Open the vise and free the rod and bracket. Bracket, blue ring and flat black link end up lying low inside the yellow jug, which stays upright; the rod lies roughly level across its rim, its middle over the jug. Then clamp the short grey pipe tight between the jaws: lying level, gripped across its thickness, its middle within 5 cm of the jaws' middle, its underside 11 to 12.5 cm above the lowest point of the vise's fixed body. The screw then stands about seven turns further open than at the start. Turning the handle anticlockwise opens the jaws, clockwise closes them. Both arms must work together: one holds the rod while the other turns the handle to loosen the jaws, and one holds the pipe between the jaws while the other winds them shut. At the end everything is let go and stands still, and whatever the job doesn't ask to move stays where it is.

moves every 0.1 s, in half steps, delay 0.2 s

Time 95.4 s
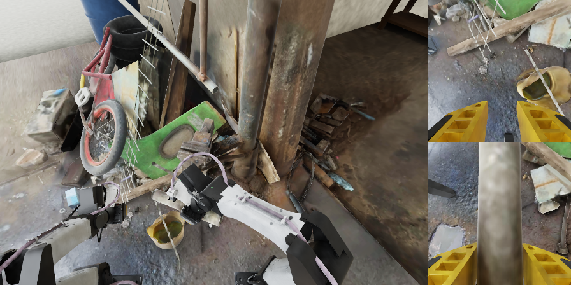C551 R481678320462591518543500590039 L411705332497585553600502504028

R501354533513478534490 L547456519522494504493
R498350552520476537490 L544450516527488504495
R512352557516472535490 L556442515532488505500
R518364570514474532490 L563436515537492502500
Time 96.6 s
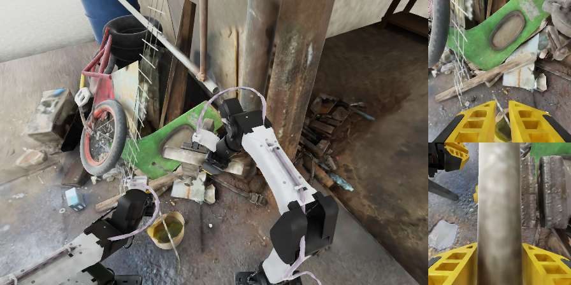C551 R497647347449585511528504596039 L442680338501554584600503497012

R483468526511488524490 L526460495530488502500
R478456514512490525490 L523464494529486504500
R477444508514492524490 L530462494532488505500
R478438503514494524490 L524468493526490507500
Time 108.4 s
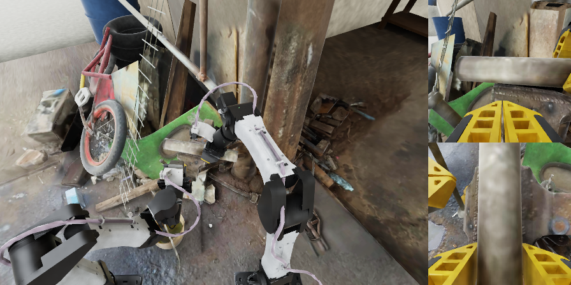C551 R494654360448585511523501597039 L472654352505499600600502495000

R503504498 L430578499482484498500
R503504498 L447568497484488498500
R503504498 L467582493482494498500
R503504498 L474596491477496498500
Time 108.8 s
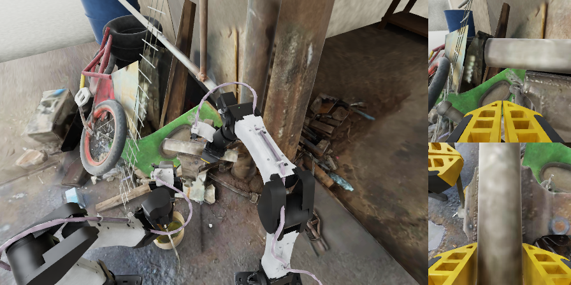C551 R494654360448585511523501597039 L463661354497503600600501503000

R503504498 L476610490474496498500
R504504499 L479586487480498499500
R503504498 L498584482480502499500
R503504498 L513586479479506497500
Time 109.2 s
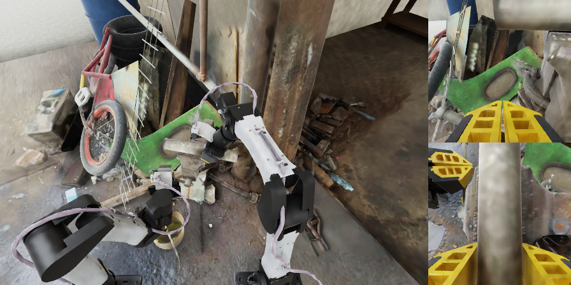C551 R493654360448585511523501597039 L460673355494512599600502506000

R503504498 L523598477476508497500
R503504498 L522576478482506498500
R503504498 L539560476485510496500
R503504498 L558548475489514495500
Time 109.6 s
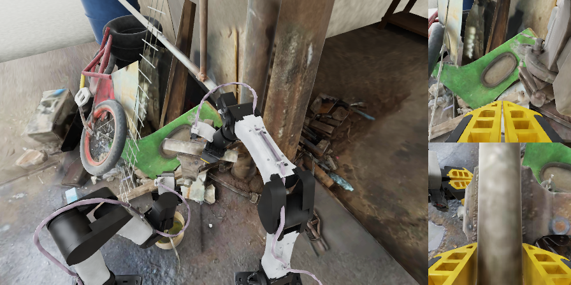C551 R493654360448585511523501597039 L461685354496522597600503504000

R503504498 L573552475488516496500
R504504499 L558542478489514495500
R504504499 L562524478494514494500
R504504499 L573512475497518495500
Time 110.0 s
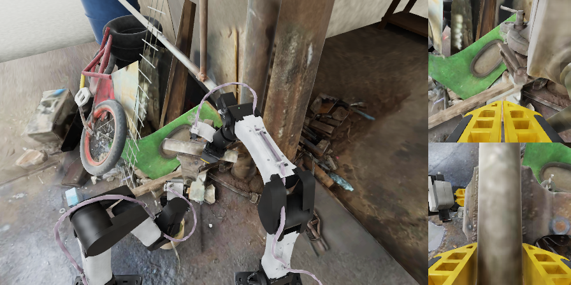C551 R493654360448585512524501597039 L469694351502529596600503497000

R504504499 L595510470496524498500
R504504499 L586508471495524496500
R504504499 L586488474501522494500
R504504499 L580470475506520494500
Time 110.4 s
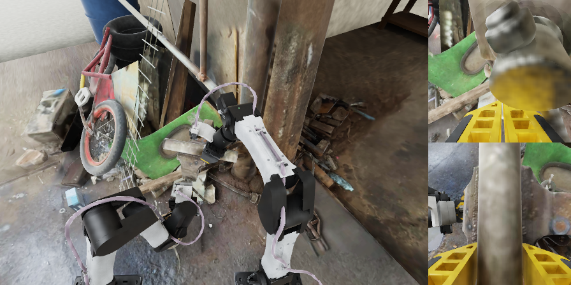C551 R493654360448585512524501597039 L478696349508530595599504491000

R503504498 L589458474507522493500
R503504498 L572462481508518494500
R502504499 L559444484513514494500
L552424484514512493500
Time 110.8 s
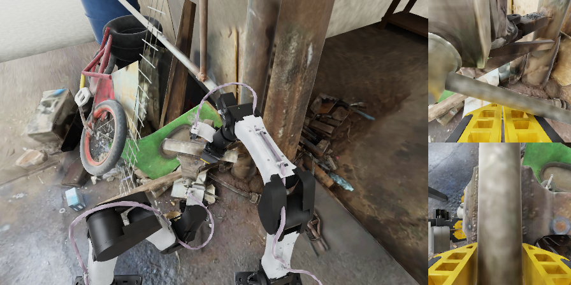C551 R493654360448585512523501597039 L490694346518529594598502480000

R503502501 L557404484521512491500
L545408489518510488500
L527398494521504488500
L509390496521500488500
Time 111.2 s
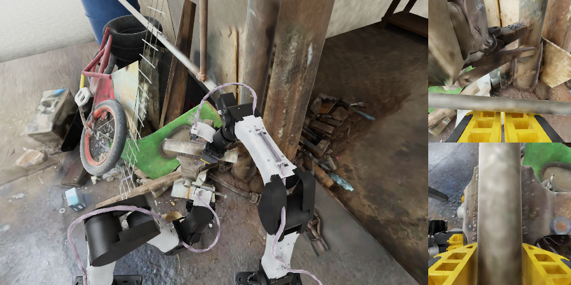C551 R493654360448585512523501597039 L496689344524526594597504474000

L508370497525500488500
L505384497523500487500
L486390500524494489500
L466400503522490493500
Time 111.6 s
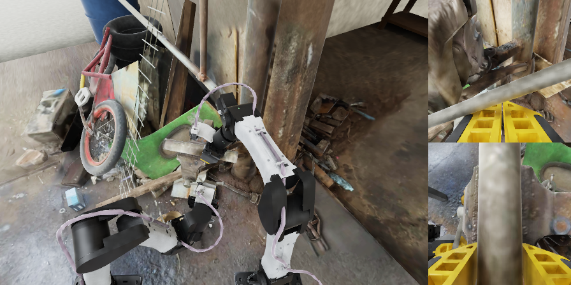C551 R493654360448585512523501597039 L499677343528516595596503471000

L450400505522486493500
L450422505516486494500
L429446509512480499500
L412466513508476504500
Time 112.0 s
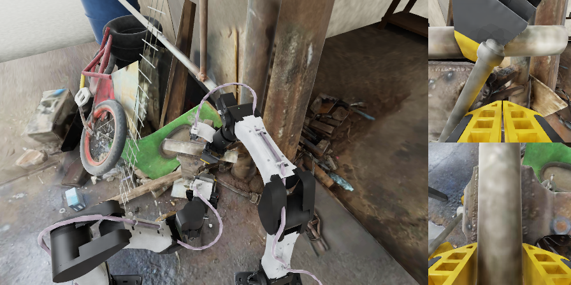C551 R493654360448585512523501597039 L498661344528503596596499472000

L401468514508474504500
L415472509506478501500
L424488505504480502500
L432504502499484503500
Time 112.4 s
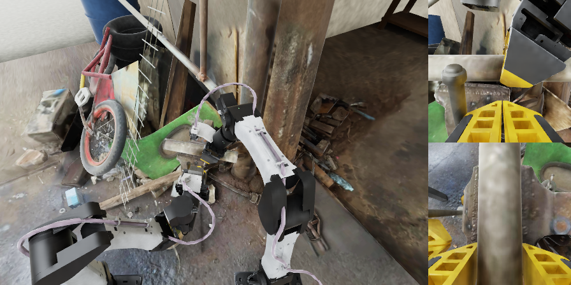C551 R493654360448585512523501597039 L489654347520498598598500480000

L433514501498484504500
L437512499498484504500
L447512497497486502500
L452510496497488502500
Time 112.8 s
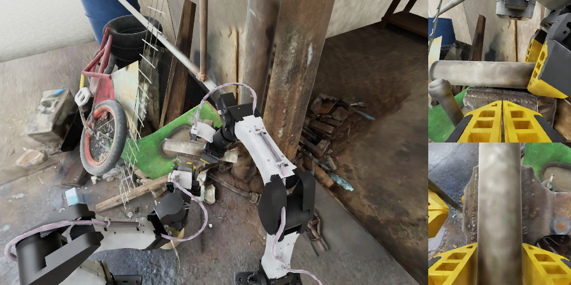C551 R493654360448585512523501597039 L481652349514497599599500486000

L455508497498490501500
L456512496497490502500
L458514495497490502500
L461510495497490502500
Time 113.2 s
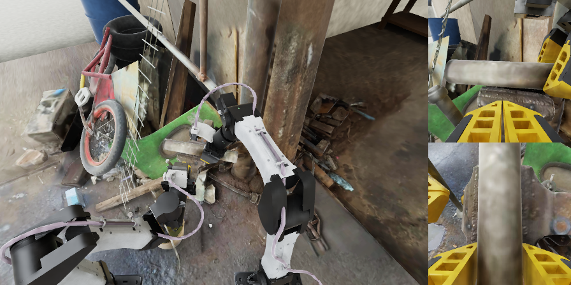C551 R493654360448585512523501597039 L477653350510497599600500490000

L465510495497492502500
L470510491498494501500
L476512490498494501500
L479514490497494502500
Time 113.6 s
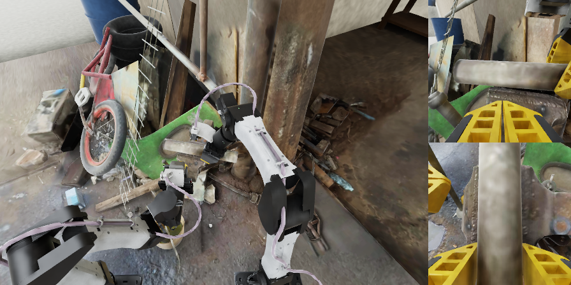C551 R493654360448585512523501597039 L474652351508497600600500492000

L479514490497496502500
L479512490497496502500
L479512490497496502500
L479512490497496502500
L479514490497496502500
L479514490497496502500
L484510494
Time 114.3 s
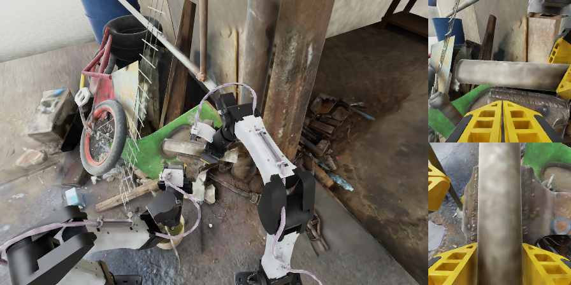C551 R493654360448585511523501597039 L474653350507497600600500493000

L487508494
L487508494
L487508494
L487508494
L487508494
L488506496
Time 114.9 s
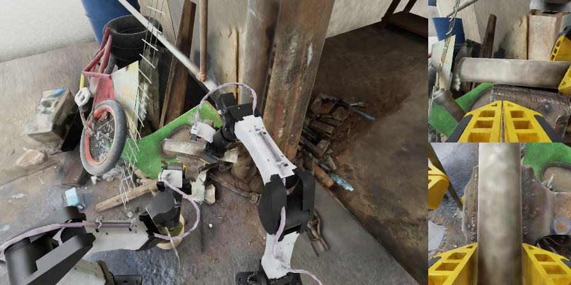C551 R493654360448585511523501597039 L473653350507497600600500493000

L491504497
L494502499
hold
hold
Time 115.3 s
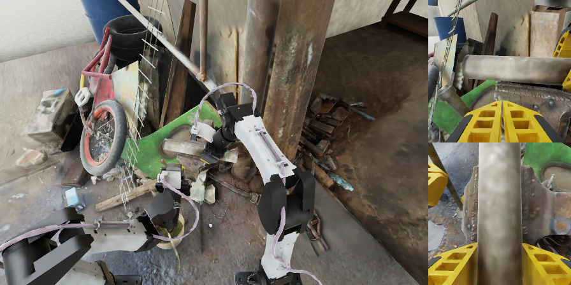C551 R493654360448585511523501597039 L472654350506498600600501494000

hold
R500498500500500500516
R500496500500500500516
R500494500500500500514
R496490501
R503490498
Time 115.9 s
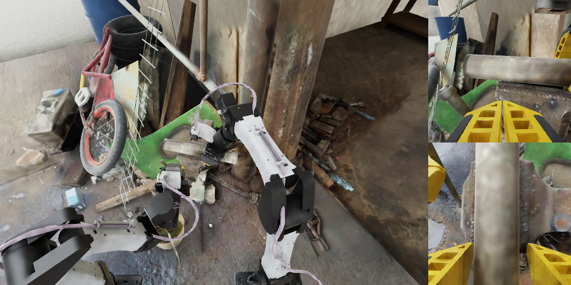C551 R494655360450586511524501597053 L471654350506498600600501494000

R509490496
R506490494502498506500
R510490493502500506500
R515490490499500506500
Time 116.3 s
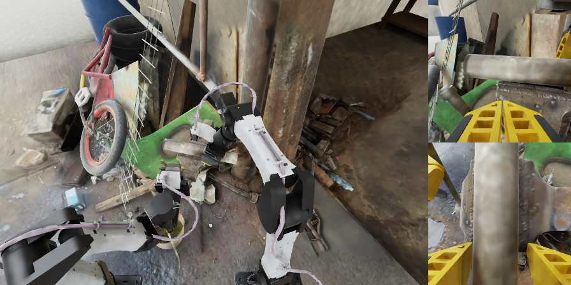C551 R495655360451586511523501597053 L471654350506498600600501495000

R519490489499500506500
R517490489500500507500
R509486489501498509500
R507482486502498511500
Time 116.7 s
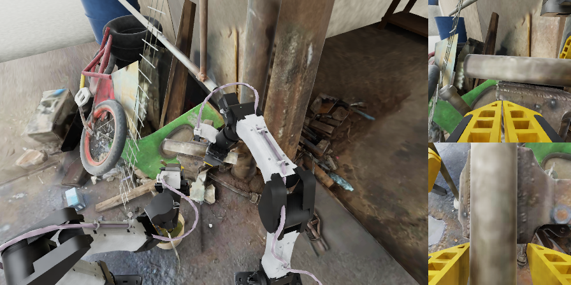C551 R497656360452587510524502597053 L471654350506498600600501495000

R504478488505498511500
R499476488505498511500
R495470489506496513500
R493468490506496513500
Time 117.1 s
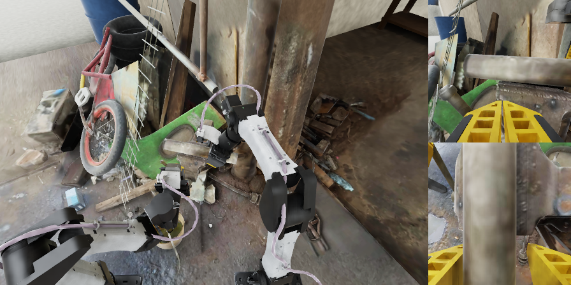C551 R500658359454588509524503597053 L471654350506498600600501495000

R493468490506498513500
R494468492506498513500
R493468490506498513500
R493468490506498513500
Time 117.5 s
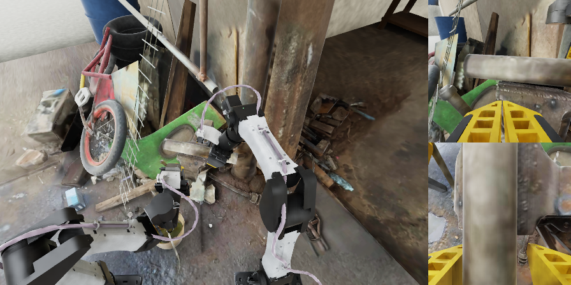C551 R500658359454588509524503597053 L471654350506498600600501495000

R493468490506498513500
R493468490506498513500
R493468490506498513500
R492470491506498513500
R491476494505498511500
R492486496503498508500
R493494497
R494496499
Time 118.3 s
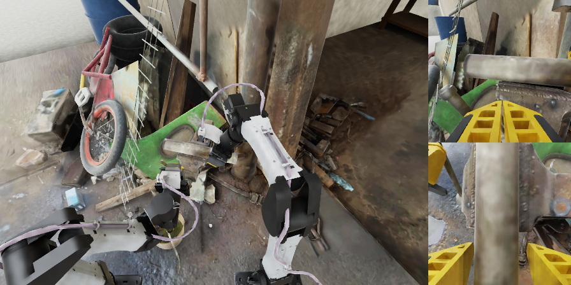C551 R500654358451586511524501597053 L471654350505498600600501495000

R494496499
R494496499
R494496499
R494494499
R494494499
R494494499
R494494499
R494494499
R497496499
R497496499
hold
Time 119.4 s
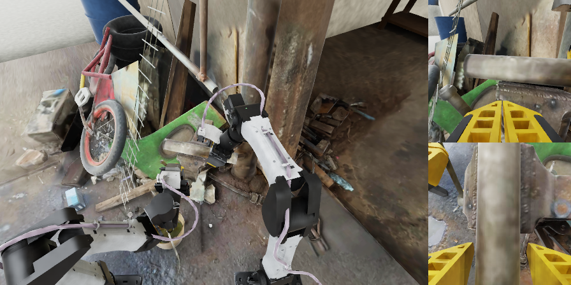C551 R499654358450586511523501597053 L471654350505498600600501495000

hold
hold
R500500500500500500460 L476516504496494501500
R500502500500500500460 L452530511493488500500
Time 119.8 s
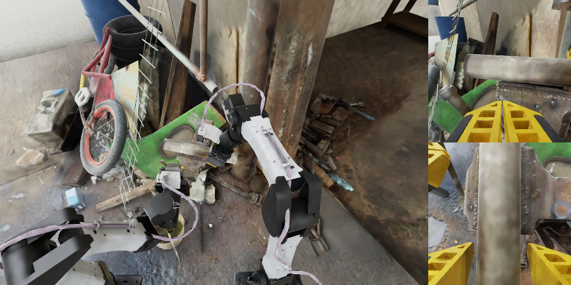C551 R499654358449585511523502597053 L471654350505498600600501495000

R501502502500500500463 L441552513490486499500
R501502502500500500463 L447564511486488497500
R501502502502500499463 L457574512483490497500
L473562511486494497500
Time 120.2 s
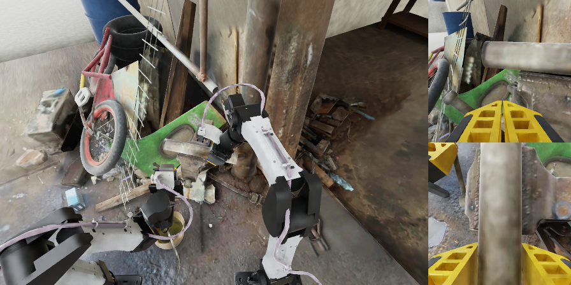C551 R499654358449585510523502597039 L464658351500502600600502500000

L489572505484498498500
L501582502482502498500
L506598501479504497500
L507574500483504497500
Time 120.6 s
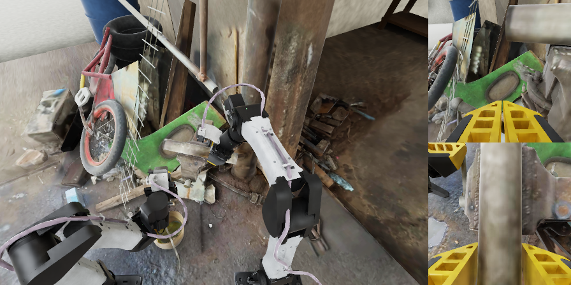C551 R499654358449585511523502597039 L457669352493510599600502507000

R501500502 L524570496483508497500
R501496502 L539572493484510494500
R501494502 L552584492481514496500
R501492502 L550564493485512496500
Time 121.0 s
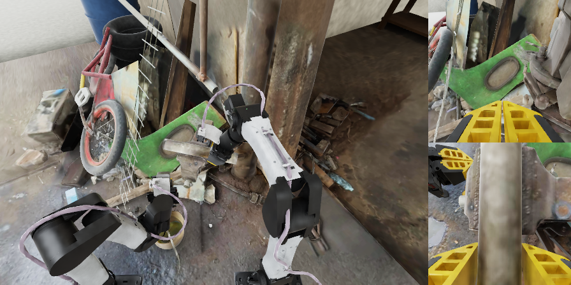C551 R499654358449585511523502597039 L457681352493519598600502506000

R501490502 L570542494491516494500
R501488502 L588532494494518492500
R501484502 L603536491493522493500
R499484503 L585526494494518492500
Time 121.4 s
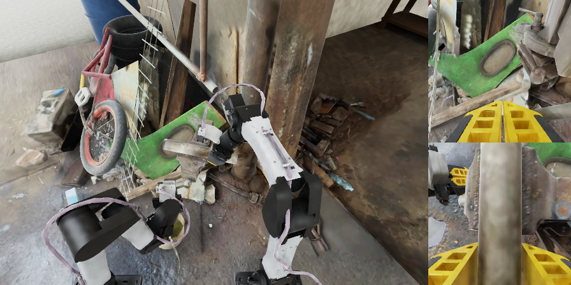C551 R499654358449585511523502597039 L462692349497528596600504501000

R501480504 L589508493499520491500
R499478506 L600498491500522493500
R499476506 L617494484501526494500
R497476507 L603492489503524493500
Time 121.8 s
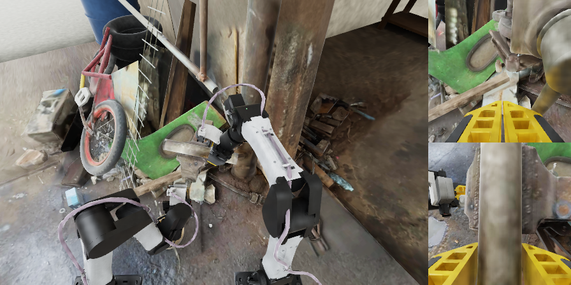C551 R499654357449585510523502597039 L472696347504531595600504494000

R496476508 L599474489506522491500
R494474509 L595460491509522492500
R493472507 L609442490513524491500
R491472508503500505490 L598442495515522490500
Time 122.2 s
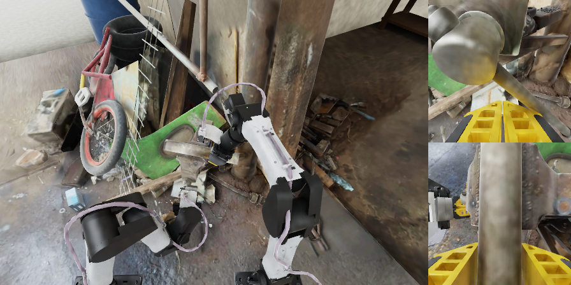C551 R500653357451586510523502597039 L482696344513531594599504485000

R489474509503498505490 L585422498518518488500
R488474511504498507490 L574404499521516488500
R488476511504498507490 L574384499524516486500
R488476511504498507490 L568388500523514484500
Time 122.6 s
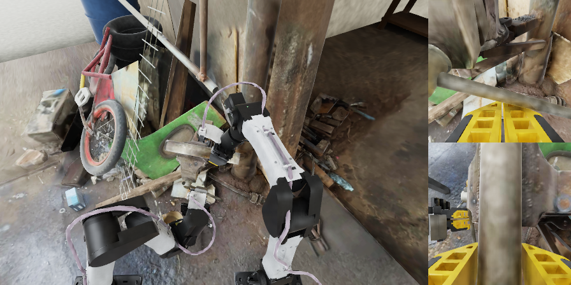C551 R500653356452587509524503597039 L491692342520528594597505478000

R488476511504498507490 L550382503525508483500
R486476512504498507490 L531380506526504485500
R486476512504498507490 L522364507529502483500
R486476512506498508490 L519376507526500485500
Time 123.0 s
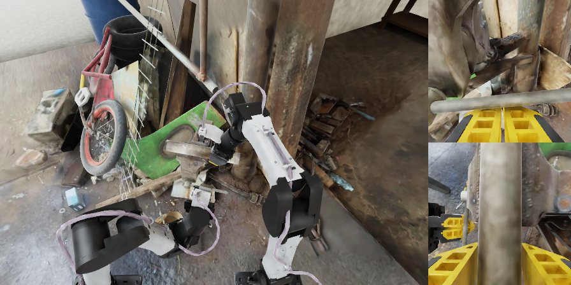C551 R500653356452587509524503597039 L495682341525521595596505474000

R486476512506498508490 L497384509525496488500
R487476509506498508490 L477398516523490492500
R487476509506498508490 L457398519523486492500
R487476509506498508490 L457422519518486495500
